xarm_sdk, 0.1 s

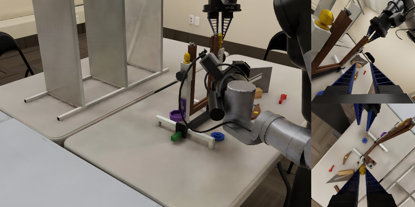R 382 -107 310, -22 22 -95, 70 71 0, 18. L 280 6 257, 60 -80 4, -57 -40 71, 45. Camera -206 912 640, 58 -68 -45, -76 -65 0
right.set_servo_cartesian([381.8, -106.6, 310.5, 180.0, -17.8, 135.4])
right.set_gripper_position(145)
left.set_servo_cartesian([280.2, 6.1, 257.4, 87.0, -44.3, 39.1])
left.set_gripper_position(367)

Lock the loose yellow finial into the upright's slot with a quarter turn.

right.set_servo_cartesian([381.5, -107.9, 305.6, 180.1, -17.9, 135.4])
right.set_gripper_position(0)
left.set_servo_cartesian([280.1, 6.0, 257.3, 87.0, -44.2, 39.1])
